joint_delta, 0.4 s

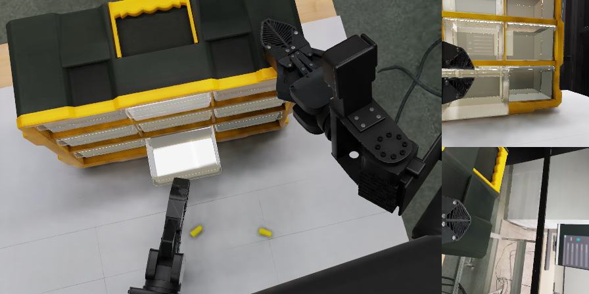R joints 17 -23 16 -148 -27 50 -23, 427 -100 330, 88 26 -39, 28 -96 0, 0. L joints 25 21 -37 -87 -79 18 37, 287 69 101, 93 -36 -9, -9 3 -100, 13. Camera 153 32 960, 21 -5 -98, -22 -98 0

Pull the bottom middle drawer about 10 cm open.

R500501500503497509499500 L521503499494497508516490
